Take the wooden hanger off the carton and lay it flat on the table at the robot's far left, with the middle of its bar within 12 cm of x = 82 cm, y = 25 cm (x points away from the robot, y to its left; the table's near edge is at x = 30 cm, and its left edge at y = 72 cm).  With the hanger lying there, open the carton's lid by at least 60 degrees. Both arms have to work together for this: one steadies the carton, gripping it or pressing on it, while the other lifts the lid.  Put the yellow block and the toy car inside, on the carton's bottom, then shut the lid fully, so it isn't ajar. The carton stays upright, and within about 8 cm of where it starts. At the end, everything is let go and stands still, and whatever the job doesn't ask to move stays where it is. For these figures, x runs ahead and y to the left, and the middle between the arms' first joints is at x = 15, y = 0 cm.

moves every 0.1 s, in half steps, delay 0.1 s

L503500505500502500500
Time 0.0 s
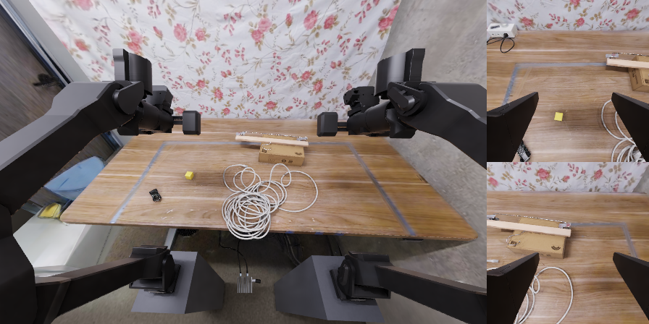C546 R572568351504568573600498496086 L447567354504567574600500495086

L513500517499508504500
L528500537496518505500
L543498556496528507500
L555506569495534509500
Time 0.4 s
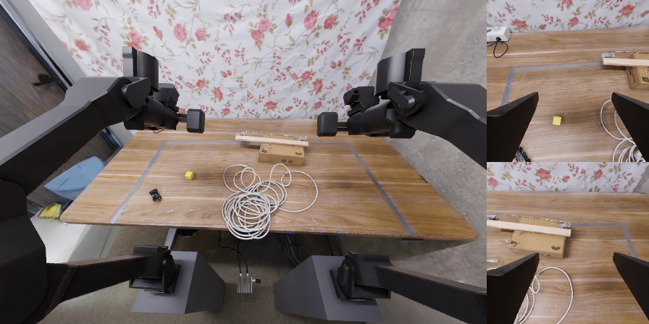C546 R572568351504568573600498496086 L452567361510569571599502484086

L570512580496540511500
L581524588496544513500
L592534591496550513500
L601546590496552511500
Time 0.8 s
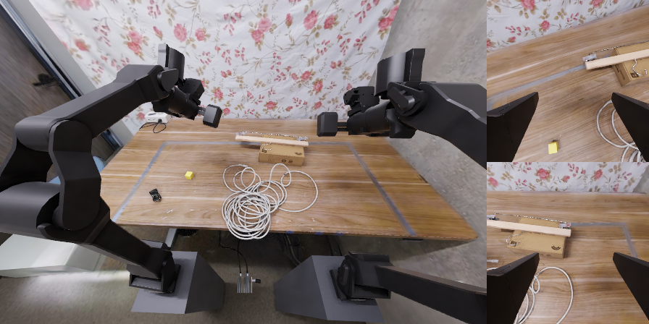C546 R572568351504568573600498496086 L471574380528574562586509450086

L606558586499552510500
L610570576499552510500
L609578566499550508500
L603580553502548507500
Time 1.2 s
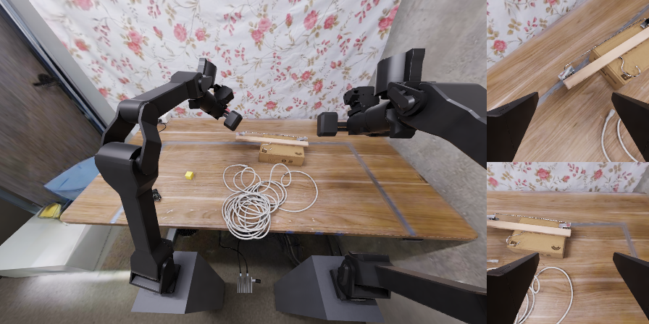C546 R572568351504568573600498496086 L492589395543577548563512423086

L594580542503544505500
L583574530503538503500
L567566520501530503500
L549548512501522503500
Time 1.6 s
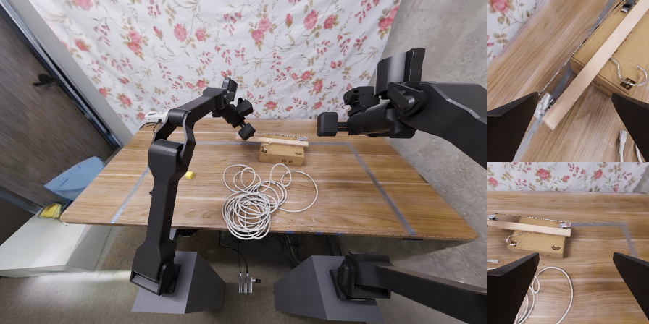C546 R572568351504568573600498496086 L508604400552577536542514410086

L529528508502514501500
L512510502502506501500
hold
hold
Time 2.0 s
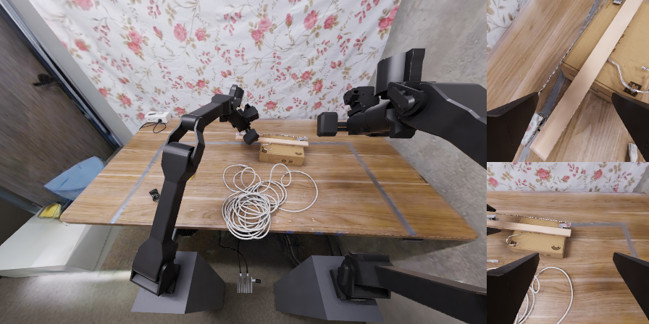C546 R572568351504568573600498496086 L510607400553577535538515409086

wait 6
L503512503500500500482
L504524506500500500482
L506530508500500500494
L504532508498500499508
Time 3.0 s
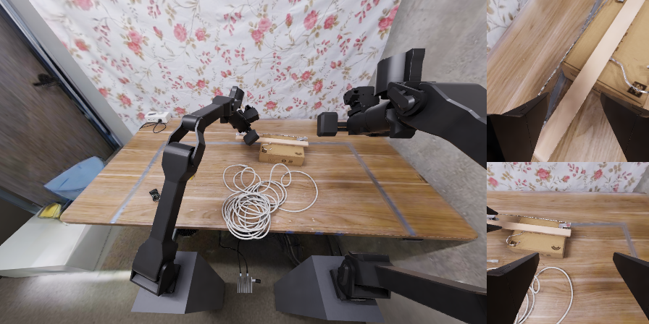C546 R572568351504568573600498496086 L511610401553577535538515409070

L506530508
L506528508
L506528506
L504530506
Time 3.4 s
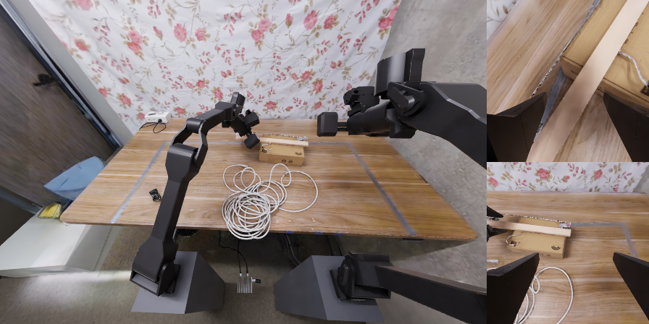C546 R572568351504568573600498496086 L512616403553577534538515409066

L503518503500500500460
L501508503500500500460
L500500500500500500460
L500498500500500500468
